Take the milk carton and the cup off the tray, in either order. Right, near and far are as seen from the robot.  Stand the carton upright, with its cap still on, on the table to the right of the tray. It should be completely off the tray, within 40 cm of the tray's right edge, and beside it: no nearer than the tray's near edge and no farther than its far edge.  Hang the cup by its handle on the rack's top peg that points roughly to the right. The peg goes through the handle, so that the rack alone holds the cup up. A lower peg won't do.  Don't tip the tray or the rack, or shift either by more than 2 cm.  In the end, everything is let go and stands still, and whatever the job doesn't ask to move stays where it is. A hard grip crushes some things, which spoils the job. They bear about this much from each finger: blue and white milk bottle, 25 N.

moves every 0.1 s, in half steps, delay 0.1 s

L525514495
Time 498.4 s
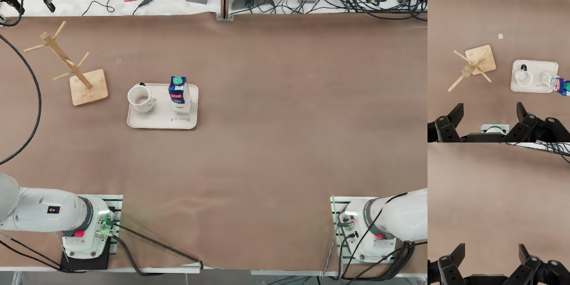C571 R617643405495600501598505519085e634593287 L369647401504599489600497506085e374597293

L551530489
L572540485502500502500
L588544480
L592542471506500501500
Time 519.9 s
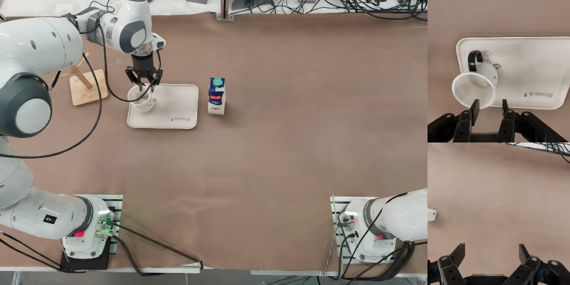C571 R617643405495600501598505519085e634593287 L427729385488594469599511497039e392608310

L503506483492498491500
L505504483492498491500
L507502482494498491500
L507502482494496491500
L507502484494496491500
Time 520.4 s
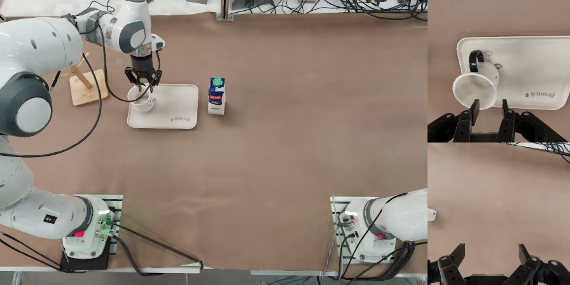C571 R617643405495600501598505519085e634593287 L427730385488594468599511497039e391608310

L503500485494498493500
L502500489
L502498491
L505496493
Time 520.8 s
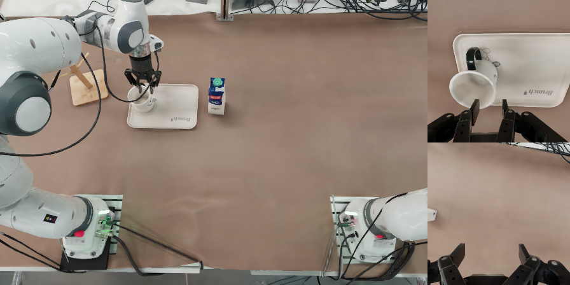C571 R617643405495600501598505519085e634593287 L427730384492594466600508498039e391608311

L505496495
L504494497
L502496498
L498496498
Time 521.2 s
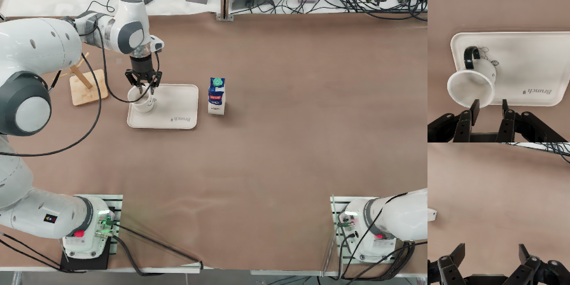C571 R617643405495600501598505519085e634593287 L428730383492593465600507497039e391608311

L498496498
L498496498
L498496498
L498496498
L500496498
L500496498
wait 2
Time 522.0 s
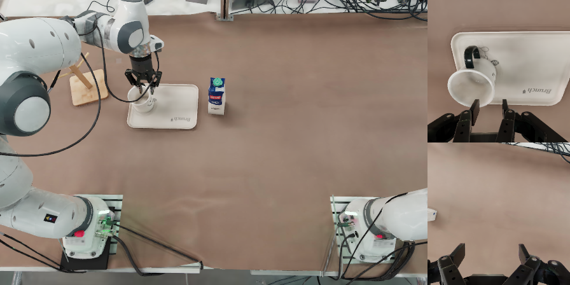C571 R617643405495600501598505519085e634593287 L427730383492593465600507497039e391608310

hold
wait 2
L498526500
L498544502500498502500
L501556506
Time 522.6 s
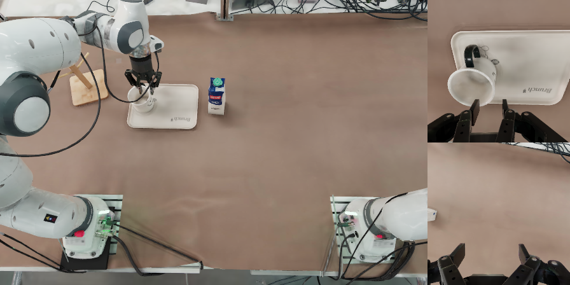C571 R617643405495600501598505519085e634593287 L427730382492593465600508497039e391608310

L502552512
L503554516
L504554520
L504552520
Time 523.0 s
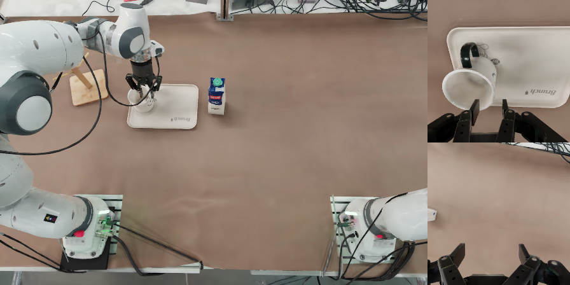C571 R617643405495600501598505519085e634593287 L427735381492593464600508497039e391609311

L504550520
L504546520
L504544520
L502542520
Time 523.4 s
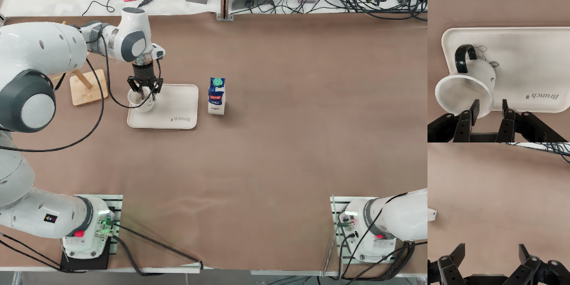C571 R617643405495600501598505519085e634593287 L427739381492593464600508498039e391610313

L502542518
L502536518
L502532518
L502526518
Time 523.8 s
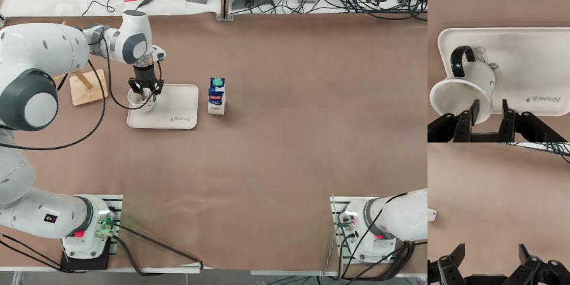C571 R617643405495600501598505519085e634593287 L427741381492593464600507498039e392611314

L502524520
L502522520
L502522520
L501522516
